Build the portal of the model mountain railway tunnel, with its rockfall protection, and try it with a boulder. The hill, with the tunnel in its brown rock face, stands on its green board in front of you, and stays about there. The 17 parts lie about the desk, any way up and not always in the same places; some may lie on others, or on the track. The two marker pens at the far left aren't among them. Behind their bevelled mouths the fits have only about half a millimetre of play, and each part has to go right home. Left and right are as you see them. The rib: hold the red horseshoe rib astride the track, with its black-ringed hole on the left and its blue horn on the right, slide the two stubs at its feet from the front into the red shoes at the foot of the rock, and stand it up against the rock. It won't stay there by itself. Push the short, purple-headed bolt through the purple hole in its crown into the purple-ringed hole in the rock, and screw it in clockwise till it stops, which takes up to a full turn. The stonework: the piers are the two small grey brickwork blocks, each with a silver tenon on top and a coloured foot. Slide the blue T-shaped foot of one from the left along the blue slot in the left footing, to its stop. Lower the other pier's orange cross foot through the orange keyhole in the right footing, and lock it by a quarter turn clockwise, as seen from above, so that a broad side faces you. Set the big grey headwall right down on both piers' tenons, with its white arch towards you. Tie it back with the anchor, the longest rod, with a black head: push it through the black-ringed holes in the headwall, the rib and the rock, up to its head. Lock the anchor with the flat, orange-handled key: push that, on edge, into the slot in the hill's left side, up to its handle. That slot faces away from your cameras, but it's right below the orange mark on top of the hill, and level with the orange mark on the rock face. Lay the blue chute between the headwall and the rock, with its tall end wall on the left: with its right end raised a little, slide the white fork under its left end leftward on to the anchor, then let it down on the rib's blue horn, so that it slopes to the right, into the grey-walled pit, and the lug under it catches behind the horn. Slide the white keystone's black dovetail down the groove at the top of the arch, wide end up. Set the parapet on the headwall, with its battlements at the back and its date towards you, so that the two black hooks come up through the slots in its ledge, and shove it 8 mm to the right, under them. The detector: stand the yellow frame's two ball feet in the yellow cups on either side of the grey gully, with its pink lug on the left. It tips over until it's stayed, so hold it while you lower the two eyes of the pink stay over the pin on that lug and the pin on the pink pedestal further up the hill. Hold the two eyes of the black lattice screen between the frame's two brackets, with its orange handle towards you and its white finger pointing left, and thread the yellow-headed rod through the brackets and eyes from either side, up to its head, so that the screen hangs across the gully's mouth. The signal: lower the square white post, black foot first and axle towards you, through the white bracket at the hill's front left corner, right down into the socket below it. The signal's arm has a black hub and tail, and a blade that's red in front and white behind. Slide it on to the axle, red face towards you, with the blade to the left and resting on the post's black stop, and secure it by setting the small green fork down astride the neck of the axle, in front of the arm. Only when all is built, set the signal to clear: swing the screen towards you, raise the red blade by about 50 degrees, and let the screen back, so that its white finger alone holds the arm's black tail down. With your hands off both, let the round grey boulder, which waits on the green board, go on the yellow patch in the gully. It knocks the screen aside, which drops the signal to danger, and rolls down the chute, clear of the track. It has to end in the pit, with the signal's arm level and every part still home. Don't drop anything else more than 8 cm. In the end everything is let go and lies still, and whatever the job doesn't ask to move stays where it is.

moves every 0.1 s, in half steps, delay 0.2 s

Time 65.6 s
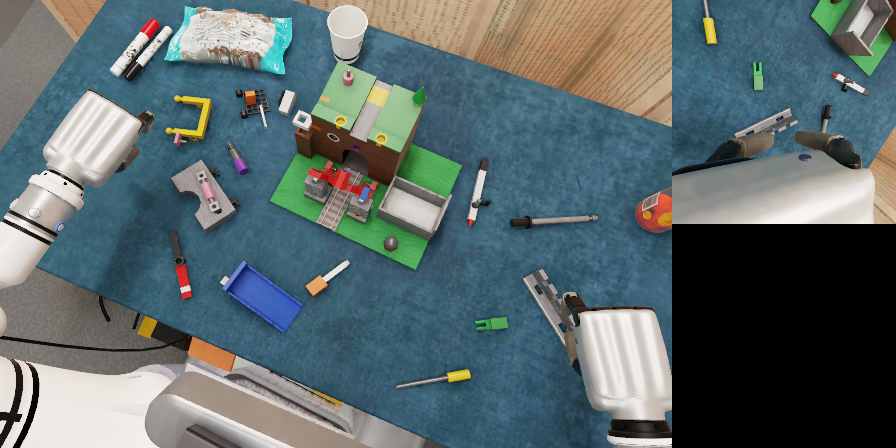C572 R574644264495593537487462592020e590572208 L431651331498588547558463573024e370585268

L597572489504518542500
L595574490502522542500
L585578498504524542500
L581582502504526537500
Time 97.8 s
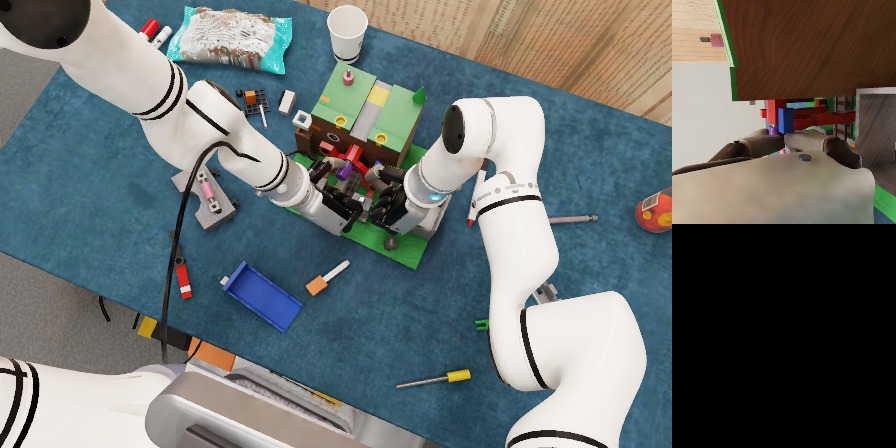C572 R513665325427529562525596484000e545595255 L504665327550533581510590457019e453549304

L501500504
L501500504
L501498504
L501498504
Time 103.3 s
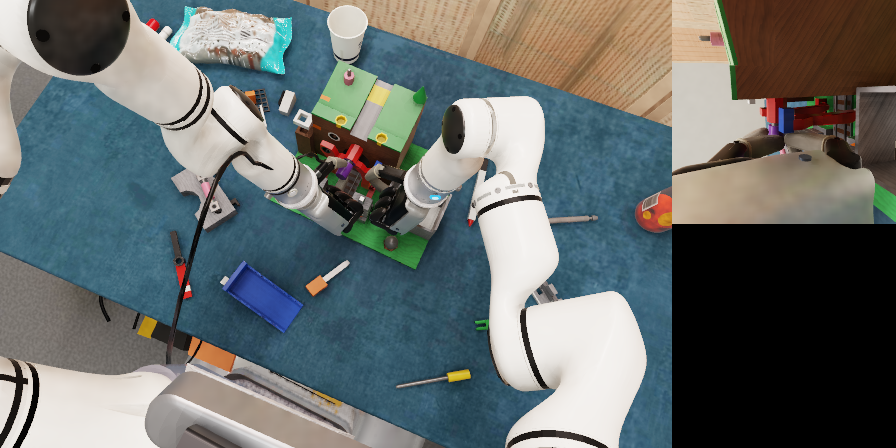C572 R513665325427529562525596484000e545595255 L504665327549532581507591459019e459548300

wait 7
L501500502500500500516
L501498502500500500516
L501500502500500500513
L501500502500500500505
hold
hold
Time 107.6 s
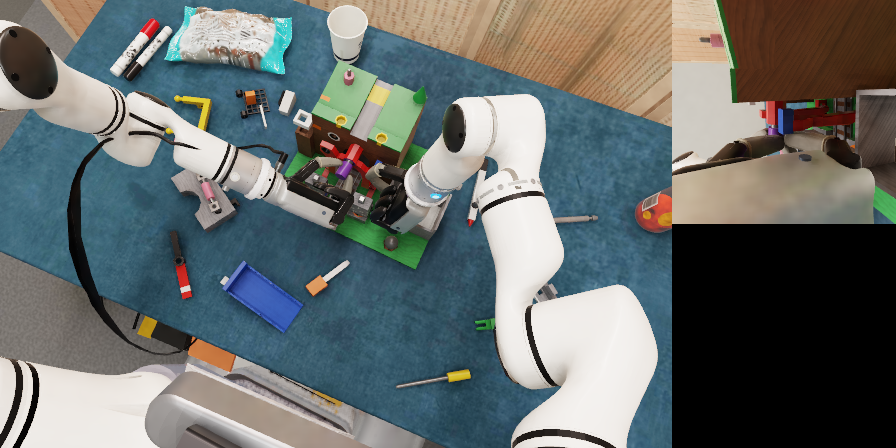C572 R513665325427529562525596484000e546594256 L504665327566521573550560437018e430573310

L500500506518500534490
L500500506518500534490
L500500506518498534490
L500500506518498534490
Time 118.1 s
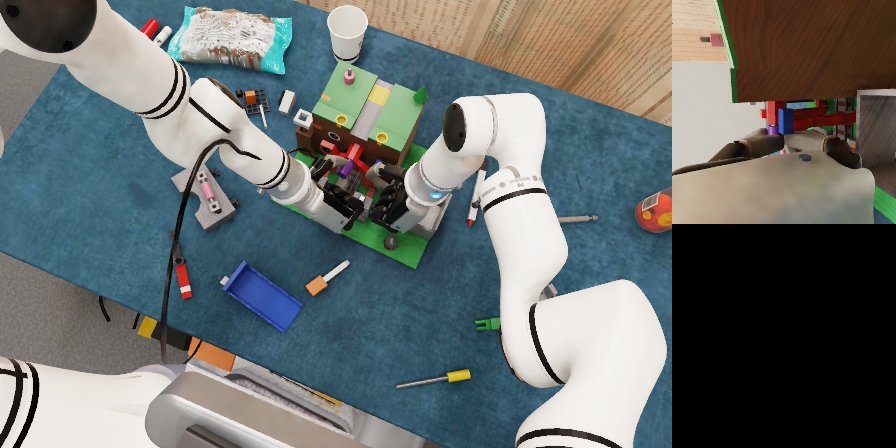C572 R513665325427529562525596484000e547592256 L504665328550532580510590458019e454549303

hold
hold
hold
hold
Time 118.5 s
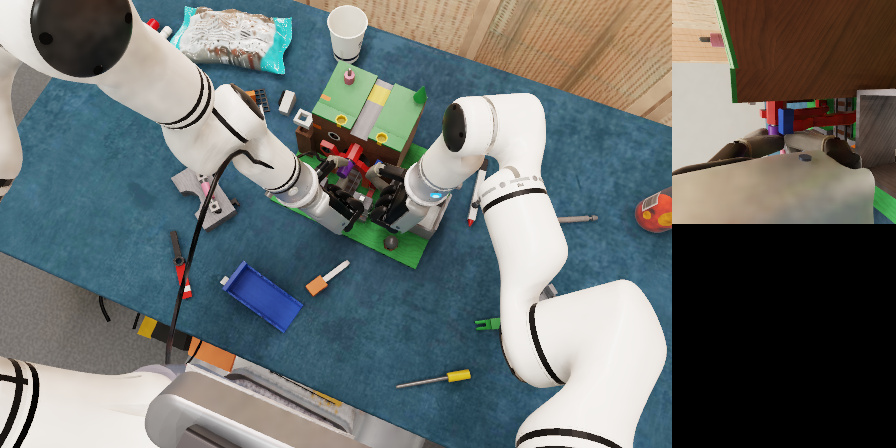C572 R513665325427529562525596484000e547592256 L504665328550532580507591459019e459548300

L500500500500500500517
L500500500500500500517
L500500500500500500512
hold
hold
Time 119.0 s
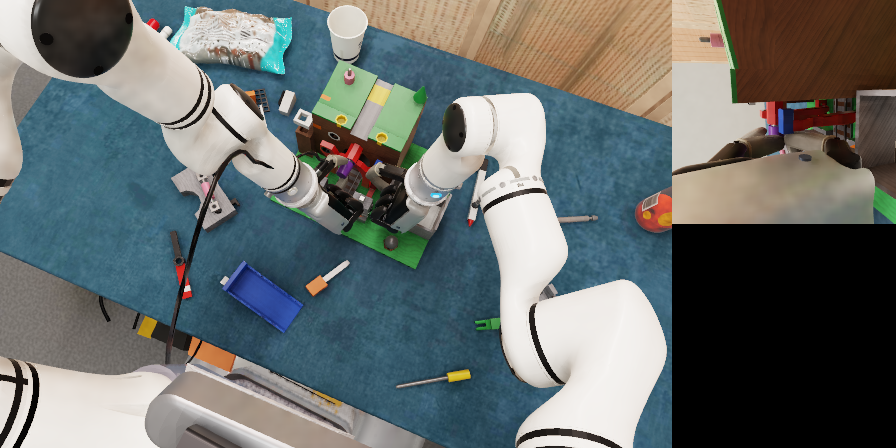C572 R513665325427529562525596484000e547592256 L504665328550532581507591459023e458548301

hold
L500500500491500482500
L500500500482500466500
L492500507475494454500
L499498503472498447500
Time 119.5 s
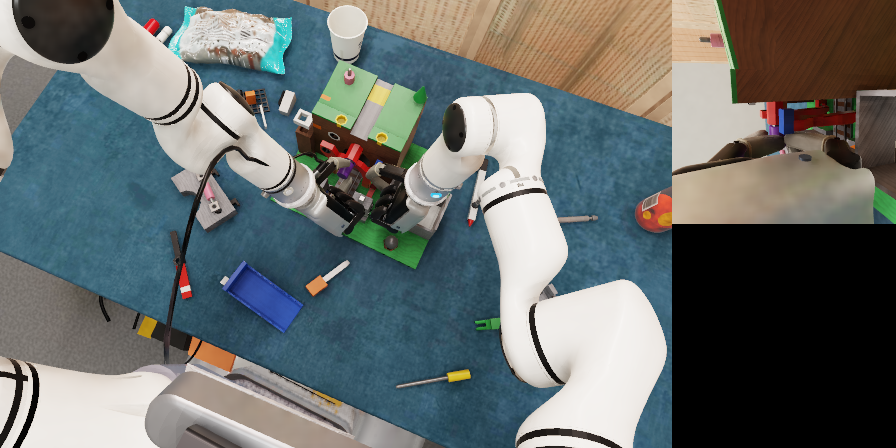C572 R513665325427529562525596484000e547592256 L504665327554531578517587454023e450552305

L496500500471498445500
L495502493471500445500
L497504493474502450500
L496502491478502455500
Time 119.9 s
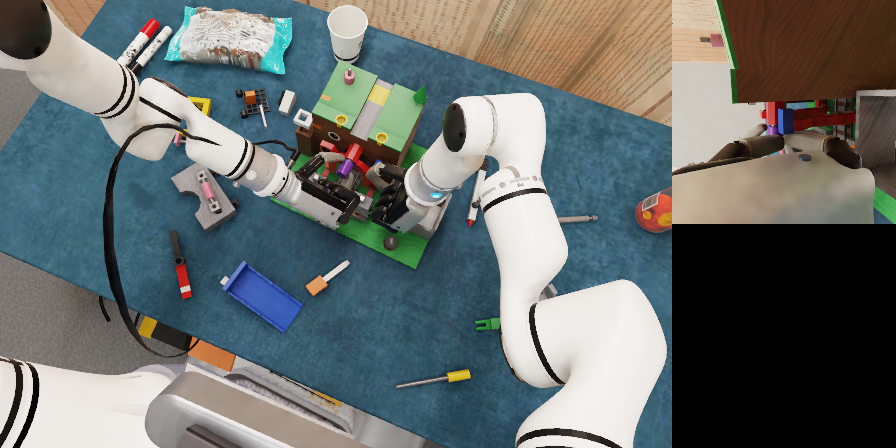C572 R513665325427529562525596484000e547592256 L504665328564522574548564440024e433568310

L498500490487502473500
L500500489494500491500
hold
hold
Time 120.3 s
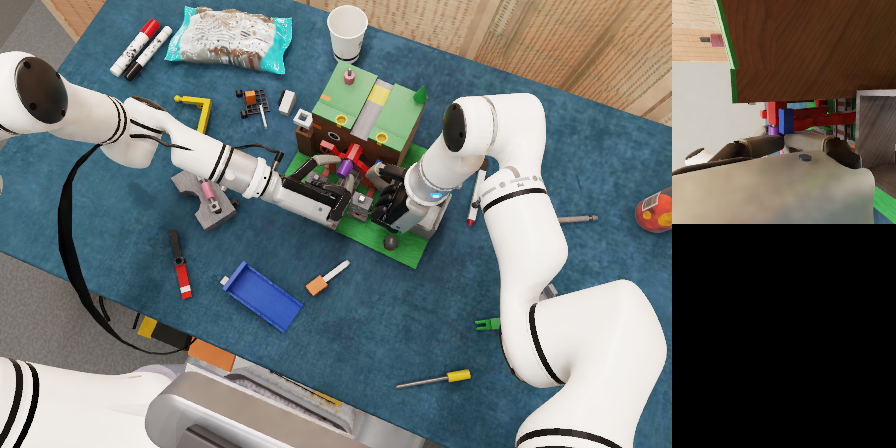C572 R513665325427529562525596484000e547592256 L504665327568517571558547434024e427584308

L500498504
hold
hold
hold
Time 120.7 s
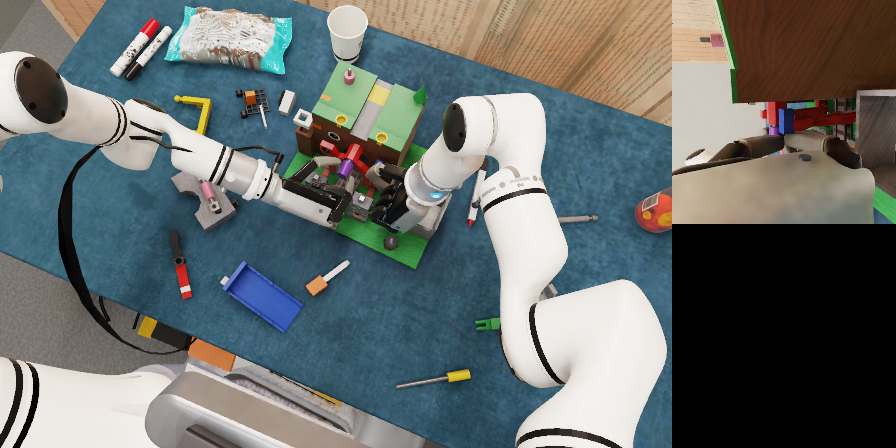C572 R513665325427529562525596484000e547592256 L504665327568517572558547434024e427584308

hold
L500500500500500500472
L500500500500500500472
L500500500500500500485
L500500500500500500485
L500500500500500500485
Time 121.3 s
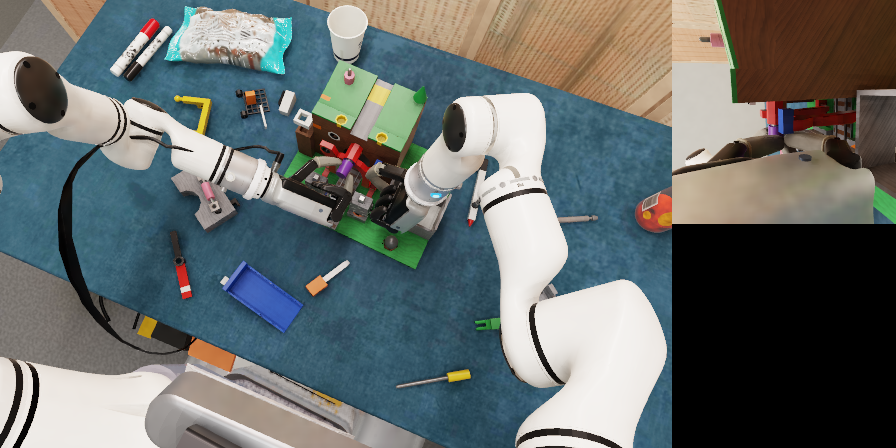C572 R513665325427529562525596484000e547592256 L504665327568517572558547434020e427581309

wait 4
L500500500507500512490
L500500500513500527490
L499500503515500533490
L499500503518502534490
L499500503518500534490
L499500503515500533490
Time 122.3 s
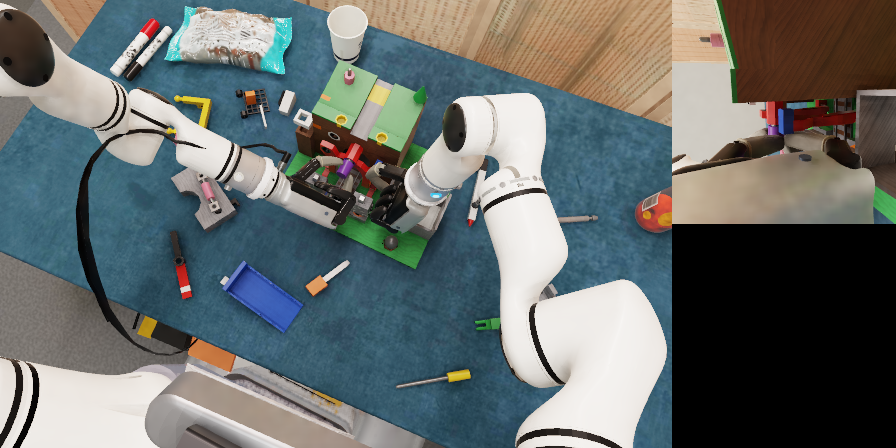C572 R513665325427529562525596484000e547592256 L504665327564523573547565439020e432569311

L499500503515500533490
L499500503518500534490
L499500503518500534490
L499500503517500532490
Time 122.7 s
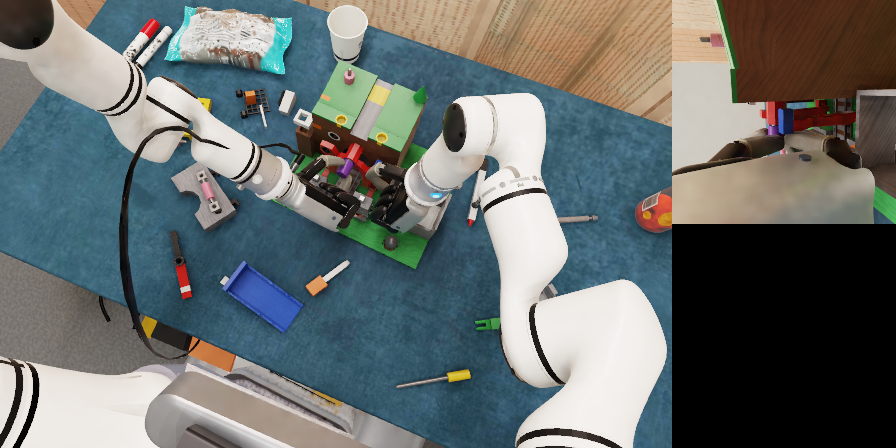C572 R513665325427529562525596484000e547592256 L504665327558528576529580448020e441557309

L499500503517500532490
L499500503518500534490
L498500501511500522490
L498500501505502507490
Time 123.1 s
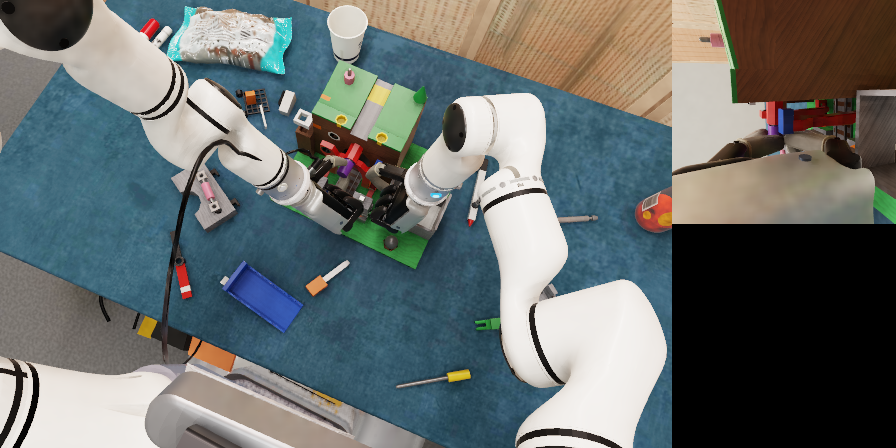C572 R513665325427529562525596484000e547592256 L504665327550532580510590457020e453549304

hold
hold
hold
hold
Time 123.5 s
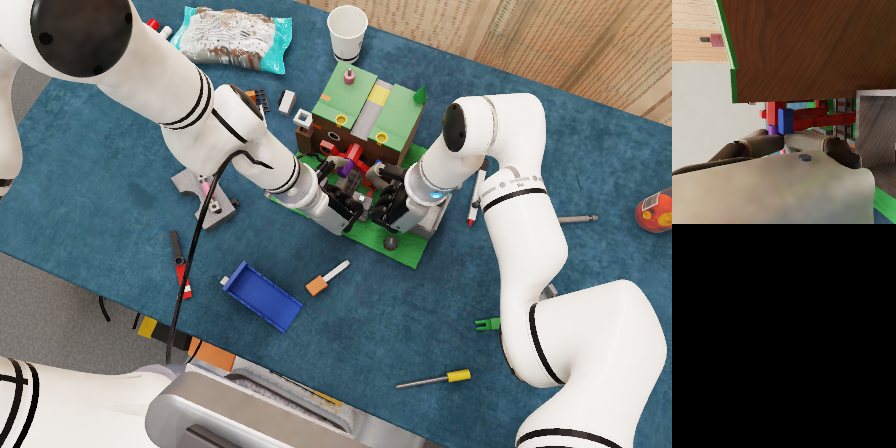C572 R513665325427529562525596484000e547592256 L504665327550532580507591459020e459547300

L498500501500500500516
L498500501500500500516
L498500501500500500512
hold
hold
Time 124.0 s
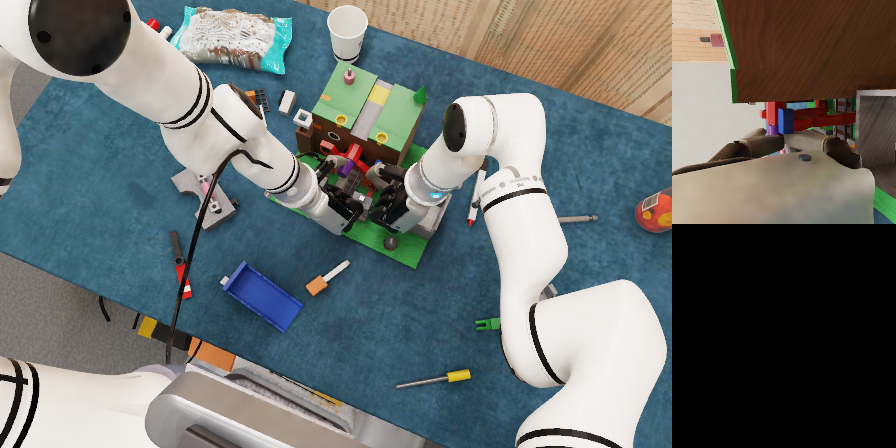C572 R513665325427529562525596484000e547592256 L504665327550532580507591459023e458548301

hold
L500500500491500484500
L500502500482500466500
L495502504474496452500
L498500501472498447500
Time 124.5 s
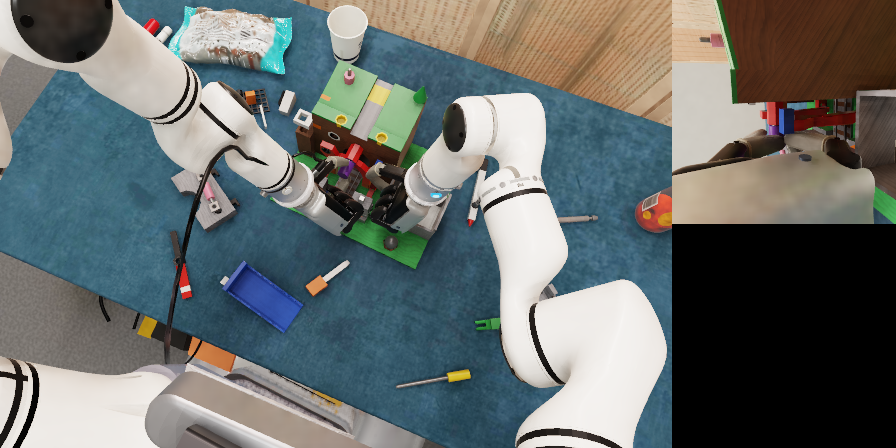C572 R513665325427529562525596484000e547592256 L504665327555531578516587454023e450552305

L499500496471498445500
L500500494471500445500
L500500494473500448500
R497500499 L500500489475502454500
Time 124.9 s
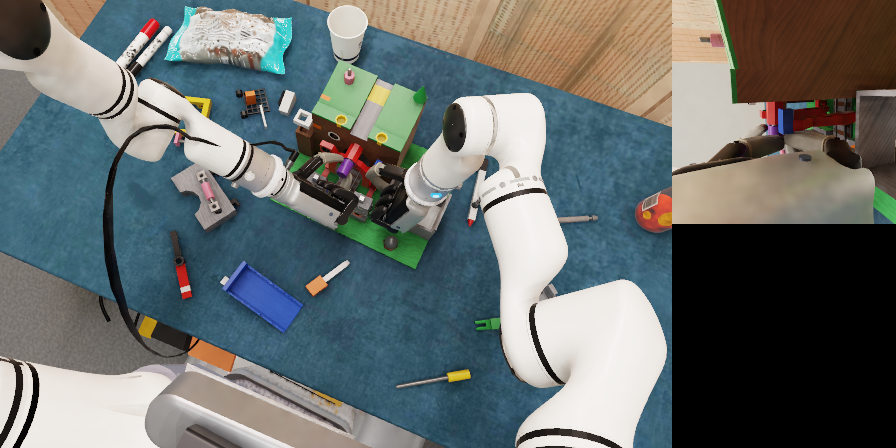C572 R513665325427529562525596484000e547592256 L504665329564522574547564440024e433569310

L502500488485502474500
Re507492501 L504500488494502491500
Re507492501 L504498494
L503500497
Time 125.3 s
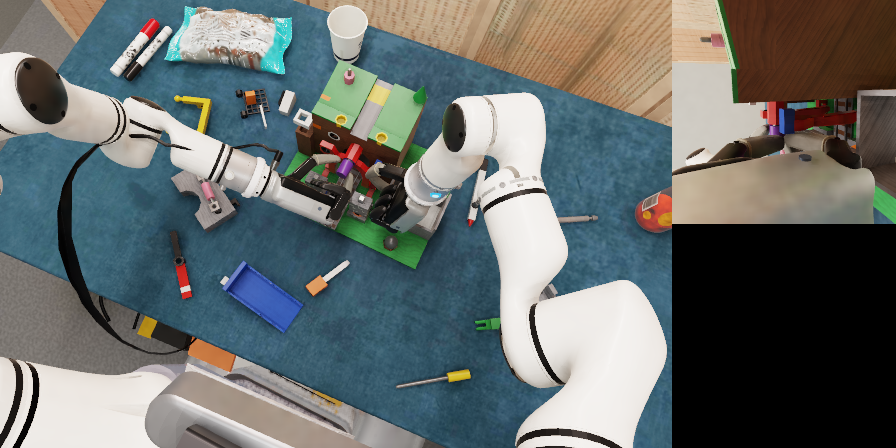C572 R513665325428529563525596484000e547592256 L503665328568516572558547434024e427584308

L503500497
L502500495
L500500496
hold
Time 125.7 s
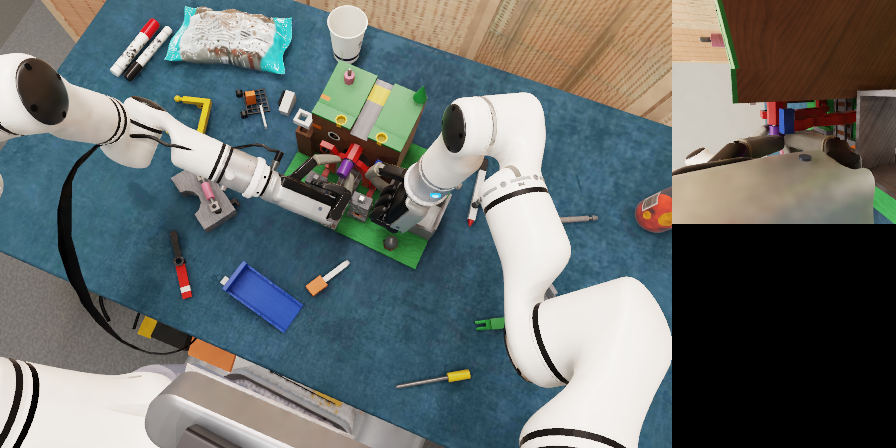C572 R513665325427529562525596485000e547592257 L504665328568516572558547434024e427584308

hold
hold
hold
L500500500500500500472
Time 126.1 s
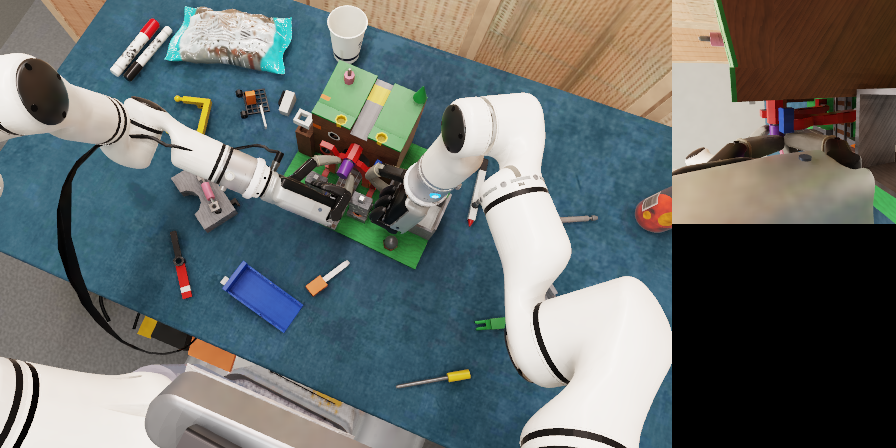C572 R513665325427529562525596484000e548592257 L504665328568517571558547434024e427584308

L500500500500500500472
L500500500500500500486
L500500500500500500486
L500500500500500500486
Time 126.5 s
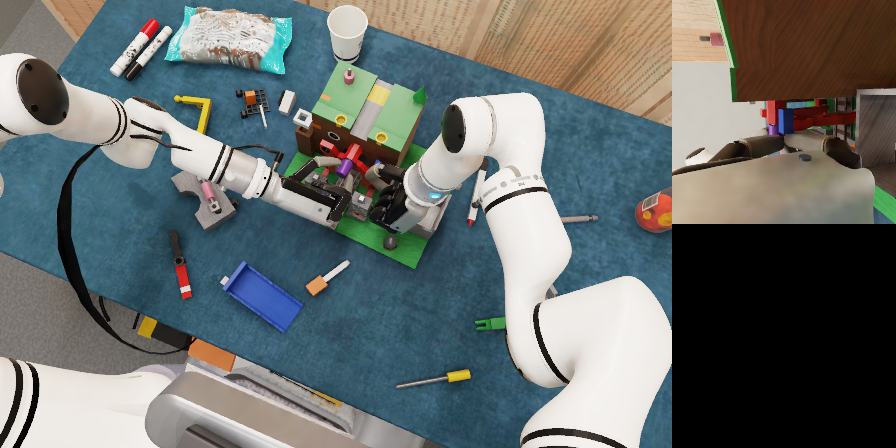C572 R513665325427529562525596484000e548592257 L504665327568517571558547433019e428581309

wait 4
L500500500508500514490
L501500502513500527490
L499498503515500533490
L501500502518500534490
L499500503518500534490
L499500503517500532490
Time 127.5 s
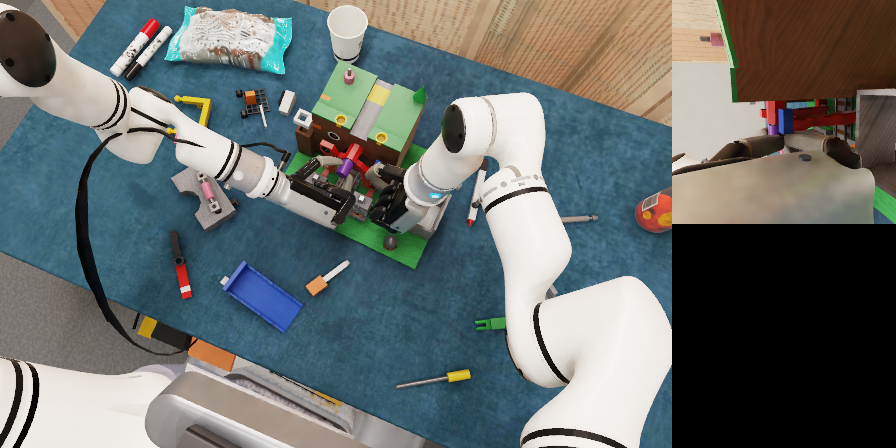C572 R513665325427529562525596484000e548592257 L504665327564523573546565439018e432569311

L501500502517500532490
L501500502515500533490
L499498503515500533490
L499498503518500534490
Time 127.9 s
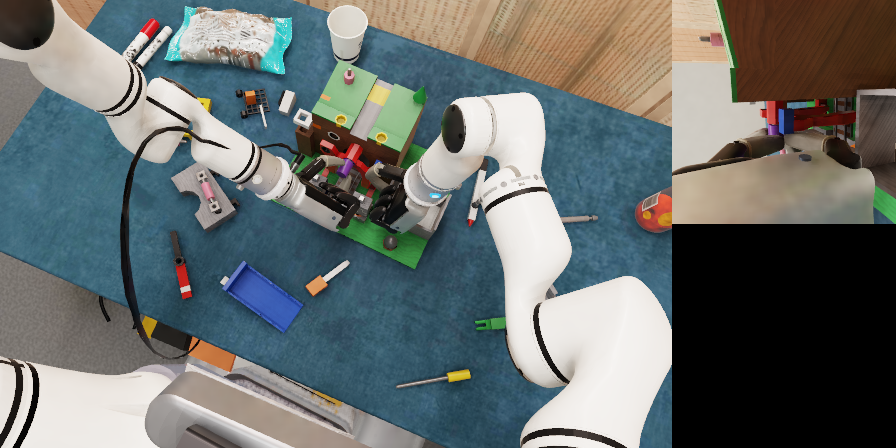C572 R513665325427529562525596484000e548592257 L504665327558529576530580447018e442557309

L501500502518500534490
L501500502517500532490
L498500501512502519490
L498500501505502507490
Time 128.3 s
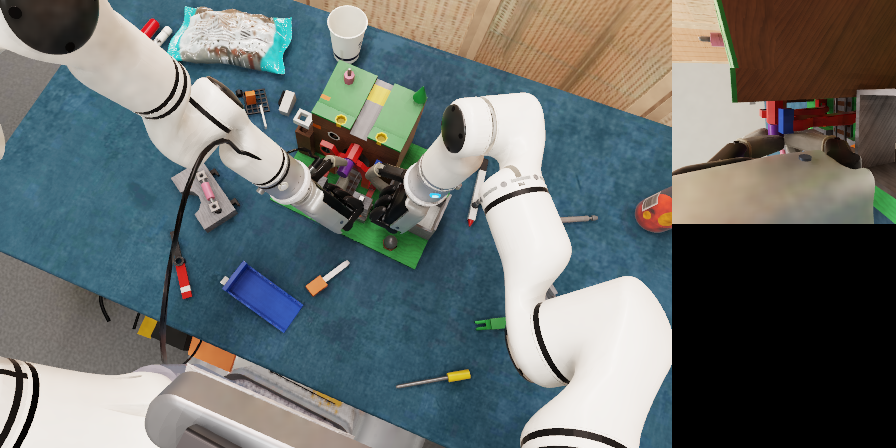C572 R513665325427529562525596484000e548592257 L504665328550533580510590457018e454549303

hold
hold
hold
hold
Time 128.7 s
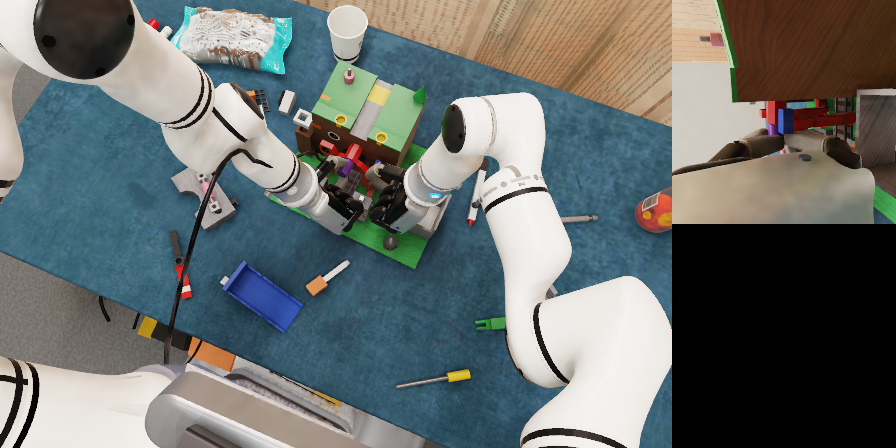C572 R513665325427529562525596484000e548592257 L504665328550532580507591459018e460547300

L498500501500500500517
L498500501500500500517
L500500500500500500513
L501500502500500500505
hold
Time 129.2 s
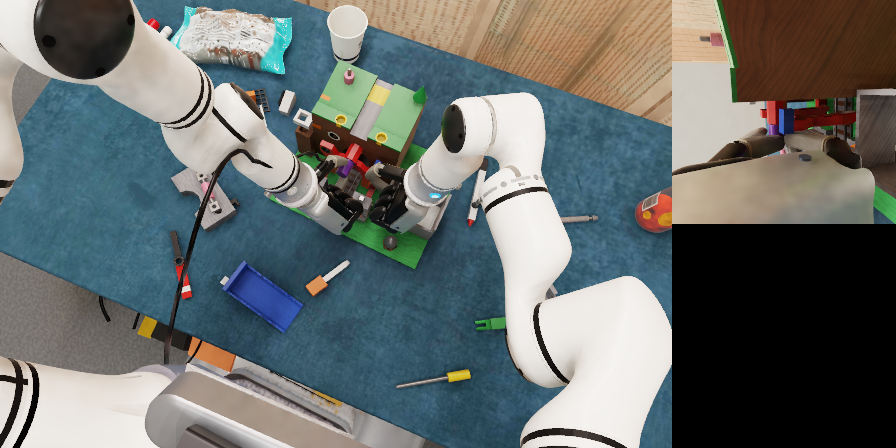C572 R513665325427529562525596484000e548592257 L504665327550533580507591459023e460547300

hold
hold
L501500497493500483500
L501500497485500467500
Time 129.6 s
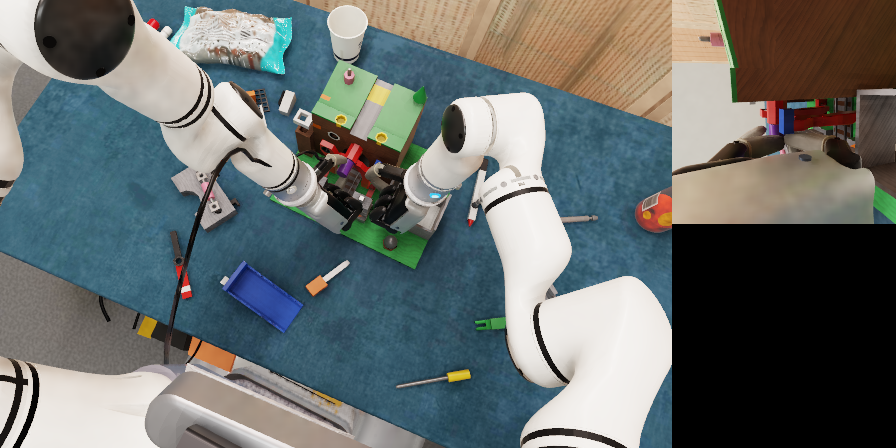C572 R513665325427529562525596484000e548592257 L504665328550532580507591459023e456549302

L488502509475492458500
L494500507474496450500
L496500500477500453500
L496502495477500460500
